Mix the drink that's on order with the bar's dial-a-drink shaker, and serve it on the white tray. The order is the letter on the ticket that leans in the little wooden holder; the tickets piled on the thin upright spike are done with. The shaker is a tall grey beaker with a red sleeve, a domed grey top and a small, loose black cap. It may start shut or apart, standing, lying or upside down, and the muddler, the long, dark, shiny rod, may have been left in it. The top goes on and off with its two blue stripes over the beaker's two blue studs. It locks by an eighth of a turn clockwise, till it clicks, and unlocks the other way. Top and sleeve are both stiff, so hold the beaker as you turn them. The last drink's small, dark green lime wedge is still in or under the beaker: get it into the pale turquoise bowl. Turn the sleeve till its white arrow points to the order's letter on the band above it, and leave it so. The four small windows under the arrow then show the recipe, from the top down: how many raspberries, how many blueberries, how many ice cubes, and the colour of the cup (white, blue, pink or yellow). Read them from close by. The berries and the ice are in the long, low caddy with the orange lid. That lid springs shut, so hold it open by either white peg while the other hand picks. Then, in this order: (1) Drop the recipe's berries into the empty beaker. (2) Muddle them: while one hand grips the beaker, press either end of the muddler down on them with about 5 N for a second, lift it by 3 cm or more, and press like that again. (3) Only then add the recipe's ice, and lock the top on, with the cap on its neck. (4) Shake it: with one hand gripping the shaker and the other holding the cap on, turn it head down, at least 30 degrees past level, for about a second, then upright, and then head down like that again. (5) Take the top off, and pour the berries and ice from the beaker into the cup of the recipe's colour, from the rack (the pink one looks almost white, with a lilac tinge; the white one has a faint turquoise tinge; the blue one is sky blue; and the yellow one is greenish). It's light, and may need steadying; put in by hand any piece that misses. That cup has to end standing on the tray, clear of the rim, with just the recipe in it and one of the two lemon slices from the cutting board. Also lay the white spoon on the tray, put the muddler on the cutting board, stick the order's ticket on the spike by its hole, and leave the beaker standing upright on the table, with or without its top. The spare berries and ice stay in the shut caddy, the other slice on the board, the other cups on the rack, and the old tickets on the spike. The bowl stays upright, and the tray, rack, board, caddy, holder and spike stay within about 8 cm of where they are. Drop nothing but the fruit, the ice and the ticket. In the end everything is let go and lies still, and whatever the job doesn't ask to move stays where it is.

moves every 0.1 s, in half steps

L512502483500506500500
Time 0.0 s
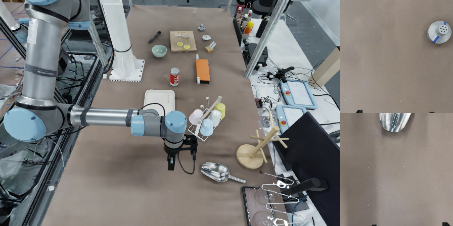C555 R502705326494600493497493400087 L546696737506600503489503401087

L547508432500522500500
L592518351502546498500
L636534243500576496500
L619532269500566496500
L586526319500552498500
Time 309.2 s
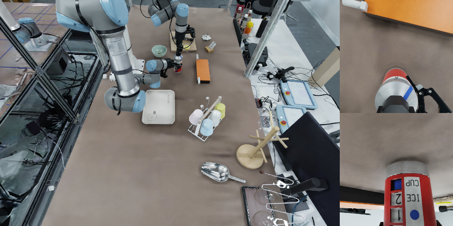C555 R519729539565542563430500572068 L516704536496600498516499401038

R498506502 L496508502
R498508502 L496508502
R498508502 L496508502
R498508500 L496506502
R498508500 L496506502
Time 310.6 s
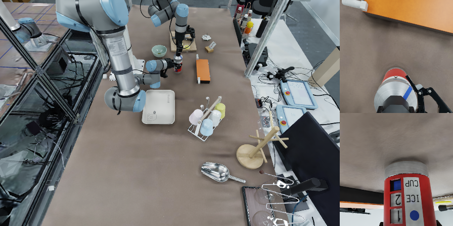C555 R519729539565541564430500572068 L516705536496600499515499401041

R500506498 L498504502502500500540
R498506498 L496504500500500500540
R498506498 L496504498500500500525
R498506498 L496504498500500500511
R498506498 L496504498500500500505
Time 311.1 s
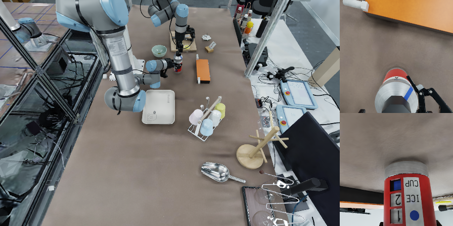C555 R519729539565541564430500572068 L516705536496600499515500401082

R498506498 L498504498
R498506498 L498504500
R498506498
R500506498
R500506498
R498506498
R498506498
R498506498
R498506498
R498506498
R500506498
R500506498
R498506498
R498506498
R498506498
R498506498
R500506498 L500522498
R500506498 L502566498
R500506498 L502590498
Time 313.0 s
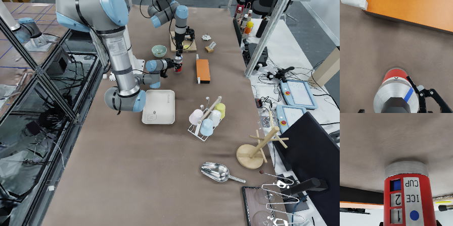C555 R519729539565541564430500572068 L516708536496600499515500401083

R498506498 L500580500
R498506498 L500558500
R498506498 L500534502
R498506498 L500518502
R498506498 L500508502
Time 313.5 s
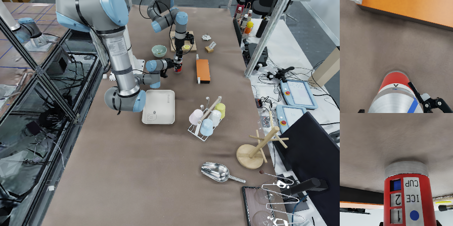C555 R519729539565541564430500572068 L516716536496600499515500401083

R500506498 L500504500
R500506498
R500506498
R498506498
R498506498 L500500500500500500460
R498506498 L500500500500500500460
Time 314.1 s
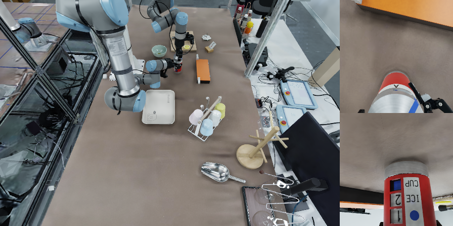C555 R519729539565541564430500572068 L516717536496600499515500401083

R498506498 L500500500500500500460
R500506498
R500506498 L500500500500500500460
R500506498 L500500500500500500460
R498506498 L500500500500500500460
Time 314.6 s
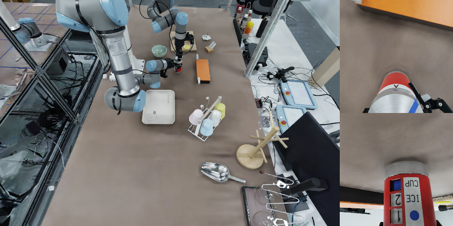C555 R519729539565541564430500572068 L516717536496600499515500401072

R498506498
R498506498
R500506498
R500506498
R500506498
R498506498
R500506498
R498506498
R498506498
R500506498
R500506498
R500506498
R500506498 L500500500500486500490
R500506498 L500500500500472500490
R498506498 L500500500500458500490
R498506498 L500500500500450500490
R500506498 L500500500500446500490
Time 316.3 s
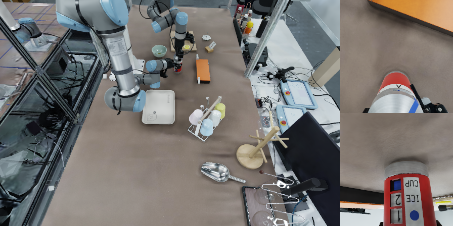C555 R519729539565541564430500572068 L516717536496600498530500405072

R500506498 L500500500500444500490
R500506498 L500500500500442500490
R500506498 L498500500500442500490
R500506498 L498500502500440500490
R500506498 L498500500500440500490
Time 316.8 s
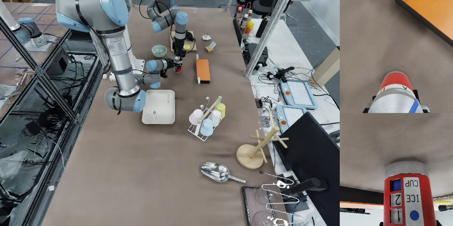C555 R519729539565541564430500572068 L516717536497600498557500418072

R500506498 L500500500500440500490
R500506498 L500500500500440500490
R500506498 L500500500498442500490
R500506498 L500500500498442500490
R500506498 L498500500498460500490
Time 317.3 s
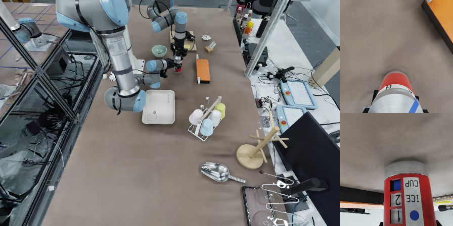C555 R519729539565541564430500572068 L516717536498600497580500439072

R500506498 L498500500500480500490
R500506498 L498500500500492500490
R498506498
R498506498
R498506498
R498506498
R498506498
R498506498
R498506498
R498506498
R498506498 L498500502
R498506498 L498494502
R498506498 L498488502
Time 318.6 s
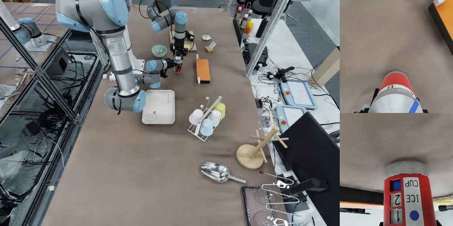C555 R519729539565541564430500572068 L516717536498600496583499445072

R500506498 L500482502
R500506498 L500478502
R500506498 L500482502
R500506498 L502484500
R500506498 L502488500
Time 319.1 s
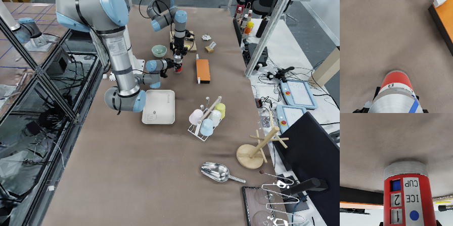C555 R519729539565542564430499572068 L516715536498600496583500445072

R500506498 L502492500
R500506498 L502494500
R500506498 L502494500
R500506498 L502496500
R500506498 L502496500
R500506498 L502466500
R500506498 L502436500
R500506498 L502412500
R500506498 L502398500
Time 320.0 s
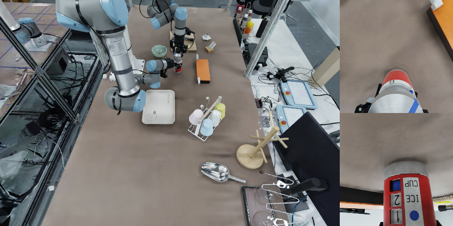C555 R519729539565542564430499572068 L516709536498600497583500445072

R500506498 L502418498
R500506498 L502442500
R500506498 L502464500
R500506498 L502480500
R500506498 L504488500
